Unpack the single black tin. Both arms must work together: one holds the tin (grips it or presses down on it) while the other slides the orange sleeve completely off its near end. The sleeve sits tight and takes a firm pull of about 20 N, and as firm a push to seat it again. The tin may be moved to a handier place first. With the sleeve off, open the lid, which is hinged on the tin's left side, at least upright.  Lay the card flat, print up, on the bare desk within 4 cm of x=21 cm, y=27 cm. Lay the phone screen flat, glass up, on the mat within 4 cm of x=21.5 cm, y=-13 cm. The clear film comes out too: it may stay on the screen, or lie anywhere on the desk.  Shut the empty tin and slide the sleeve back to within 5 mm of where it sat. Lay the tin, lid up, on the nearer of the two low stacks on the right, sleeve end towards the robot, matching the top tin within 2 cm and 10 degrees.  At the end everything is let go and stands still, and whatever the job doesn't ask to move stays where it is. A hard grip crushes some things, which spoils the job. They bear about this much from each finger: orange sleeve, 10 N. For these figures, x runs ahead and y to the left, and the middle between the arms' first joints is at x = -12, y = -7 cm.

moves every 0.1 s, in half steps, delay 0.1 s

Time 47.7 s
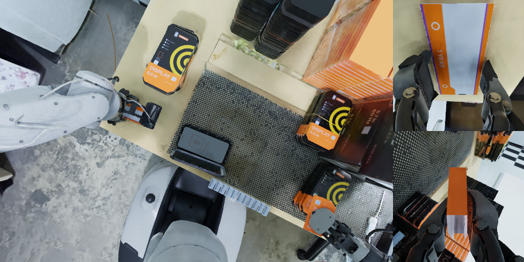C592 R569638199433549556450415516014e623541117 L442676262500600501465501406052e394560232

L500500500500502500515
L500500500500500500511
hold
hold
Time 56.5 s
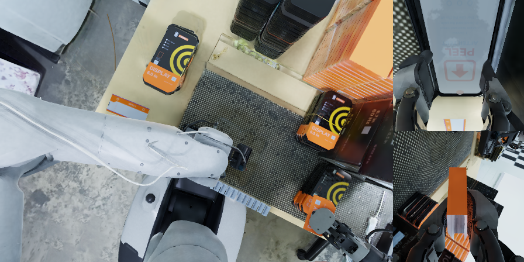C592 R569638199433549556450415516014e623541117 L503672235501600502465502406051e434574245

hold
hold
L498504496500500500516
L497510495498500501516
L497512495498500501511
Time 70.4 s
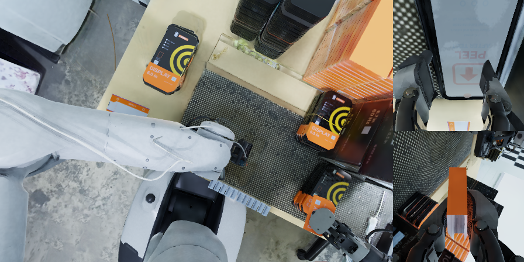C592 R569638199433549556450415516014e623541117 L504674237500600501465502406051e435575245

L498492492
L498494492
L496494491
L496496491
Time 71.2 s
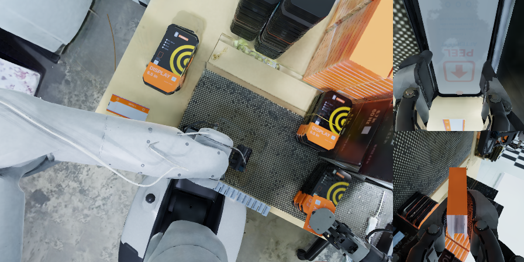C592 R569638199433549556450415516014e623541117 L503673234501600502466502406051e434575245

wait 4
L498502501500500500516
L498508501500500500516
L500512500500500500510
L497514499
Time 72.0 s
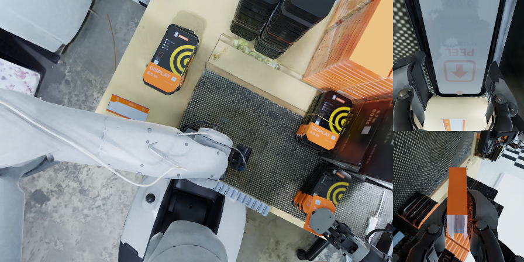C592 R569638199433549556450415516014e623541117 L503673235501600502466502406066e434575245

L499514498
L499514498
L501514497
L501508497
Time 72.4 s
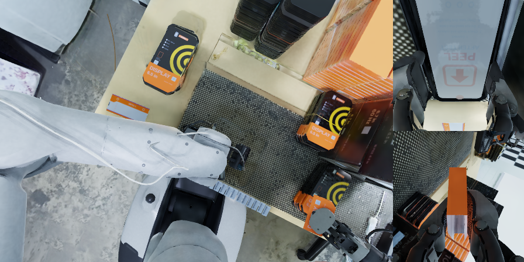C592 R569638199433549556450415516014e623541117 L503676234501600502466502406066e434576245

L499504498
hold
hold
L499504498
L499504498
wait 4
L500502500500500500493
L500502500500500500493
L499502498498500501486
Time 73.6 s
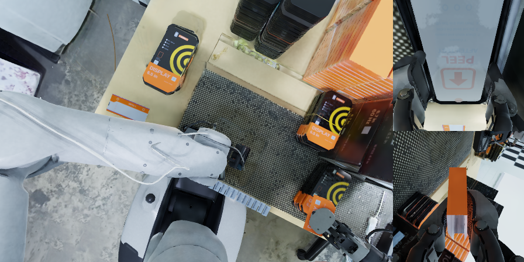C592 R569638199433549556450415516014e623541117 L503676235501600502466502406064e434576245

L499502498498500501493
L499502498498500501493
L499502498500500500493
hold
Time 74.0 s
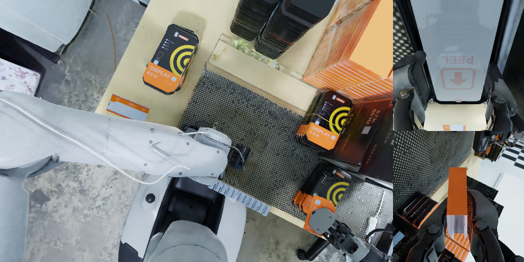C592 R569638199433549556450415516014e623541117 L503676235501600502465502406063e435576245

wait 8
L503480501
L505460506
L536454511499502498490
L563460516501506497490
L570468511501508497490
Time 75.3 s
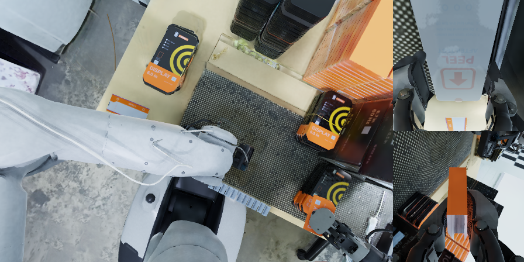C592 R569638199433549556450415516014e623541117 L508670235500600501463501407063e438574246

L570480511501520497490
L576490510502530499490
L560494509502522499490
L560494509501524497490
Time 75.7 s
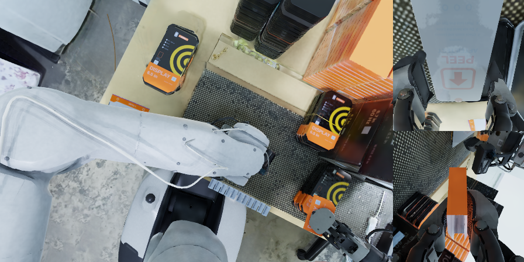C592 R569638199433549556450415516014e623541117 L521668236500600501449501414063e450573245

L568496512502530499490
L560494509502524499490
L554500507502520499490
L553506510502520499490
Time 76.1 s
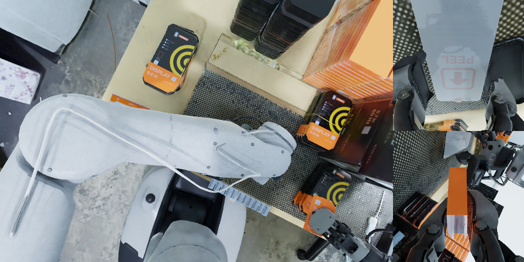C592 R569638199433549556450415516014e623541117 L531669238501600501434501425063e461573243

L555506505500520500490
L533504504500512500490
L523510502
L519514502500504500490
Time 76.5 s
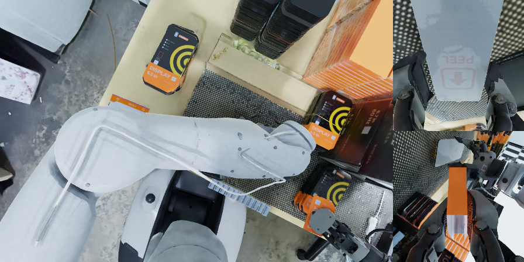C592 R569638199433549556450415516014e623541117 L539670239501600501427501431063e469574240

L521514497
L518512500501504497490
L513510500
L509508500
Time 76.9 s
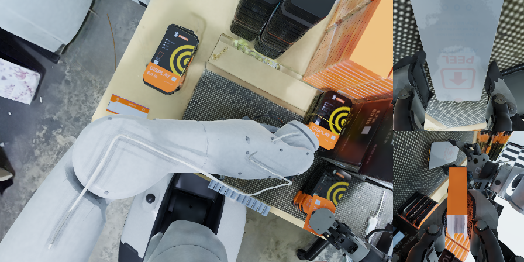C592 R569638199433549556450415516014e623541117 L542673239502600501425502434063e472575238

L506506499e515494495
L504508498e514492496
L502508504
L504504505
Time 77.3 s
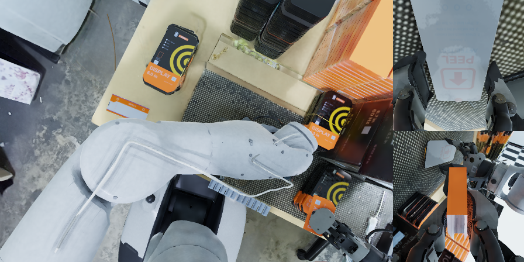C592 R569638199433549556450415516014e623541117 L542676238501600501425501434063e473575237

L504502503
hold
hold
hold
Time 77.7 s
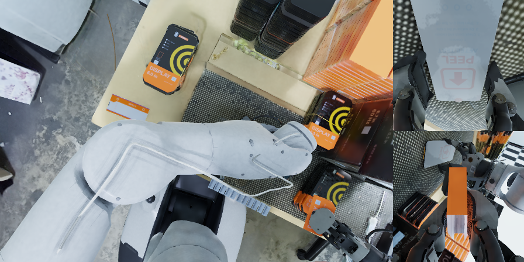C592 R569638199433549556450415516014e623541117 L543676238501600501425502434063e474575237

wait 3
L503500501500500500528
L503500501500500500528
L502500499500500500521
L500500500498502501505
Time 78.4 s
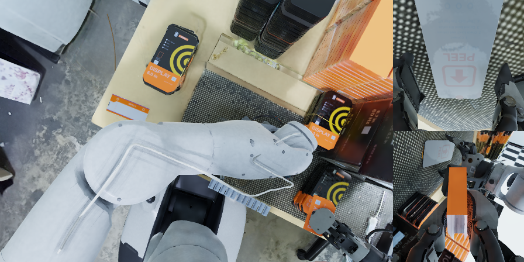C592 R569638199433549556450415516014e623541117 L543676238502600501425502434089e474575237

hold
hold
hold
L495466498
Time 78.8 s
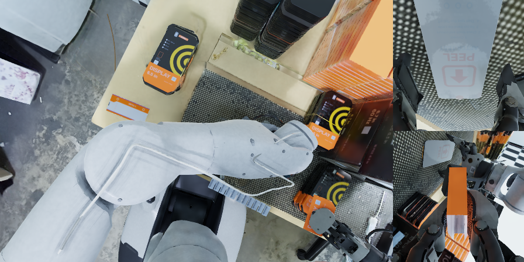C592 R569638199433549556450415516014e623541117 L543676238501600500425501434090e473574238

L490432498
L476426496497484495500
L458438491495468489500
L441448484490464487500
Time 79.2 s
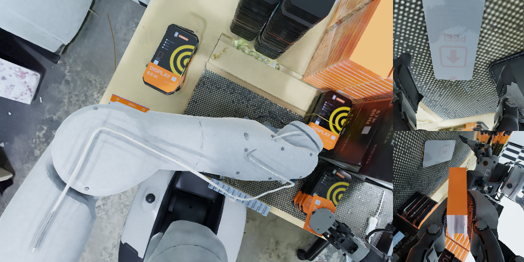C592 R569638199433549556450415516014e623541117 L538664237505600499433502426090e464569243

L440448480490466487500
L438448481490466487500
L439448478491466486500
L437456479492468488500
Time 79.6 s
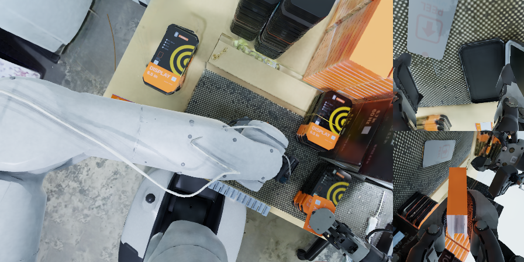C592 R569638199433549556450415516014e623541117 L526654233515599495455502411090e445567248

L436462473490472489500e400504494
L455476479494482492500e429508491
L454490473495494494500
L444494467497500493500
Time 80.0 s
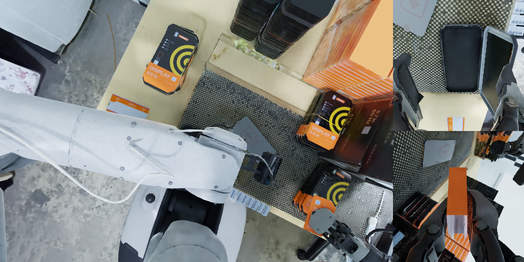C592 R569638199433549556450415516014e623541117 L516648229522597494467501406090e428566247

L432496464497500493500
L451500472
L463526482496500497500
L462550485497500493500
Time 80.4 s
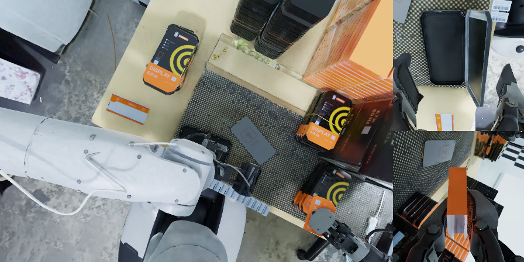C592 R569638199433549556450415516014e623541117 L507649225527596493467502406090e417566244

L457552485494500496500
L474548506
L492550535499500498500e492522488
L499542558e499518494
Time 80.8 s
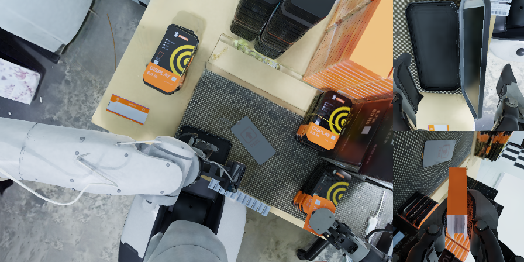C592 R569638199433549556450415516014e623541117 L502659226529595491467501406090e412568242

L504526564
L507510548
L508508540
L509510542496500497500
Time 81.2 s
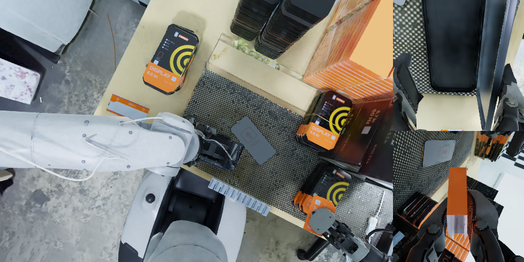C592 R569638199433549556450415516014e623541117 L503663235529595490467501406090e414570242

L510512557
L507512556
L492508521499500494500
L480506490497500488500
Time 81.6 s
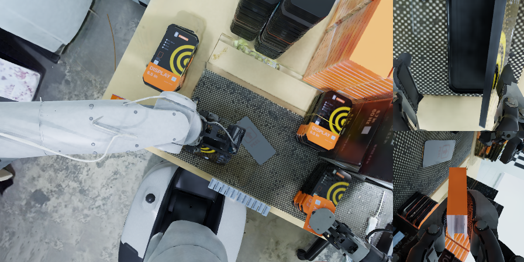C592 R569638199433549556450415516014e623541117 L505665245533594490467501405090e414570242

L470506474494500492500
L475508474495500494500
L480506481497502495500e471508481
L481506483496500495500
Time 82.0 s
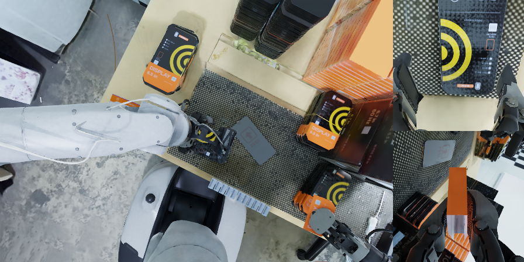C592 R569638199433549556450415516014e623541117 L500666241538592488467501406090e408570239

L489502485
L490502487498500496500
L490502489
L489502490498500496500
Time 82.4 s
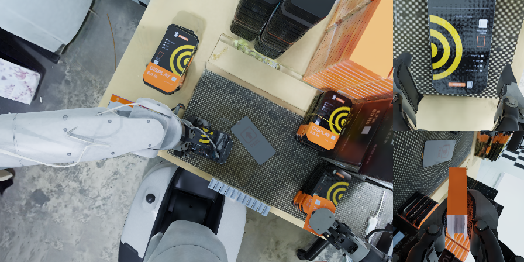C592 R569638199433549556450415516014e623541117 L498666239540591487467501405090e405571237

L490502489
L491504491
L494504492
L496502495
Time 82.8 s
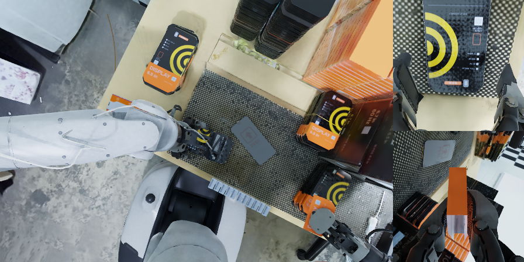C592 R569638199433549556450415516014e623541117 L497666238542590487467501405090e404571236

L496502495
L496502497
L496502497
L498502496
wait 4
L500518504501502497514
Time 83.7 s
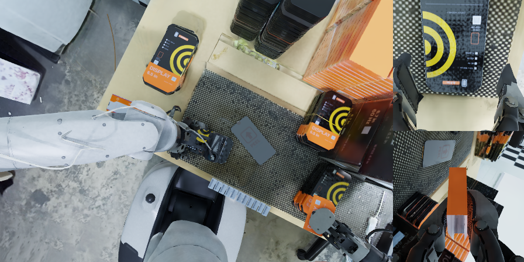C592 R569638199433549556450415516014e623541117 L497666238541590486468500405090e404571236

L500532509504504498514
L496538511504502500509
L499530507504502498500
L499524507
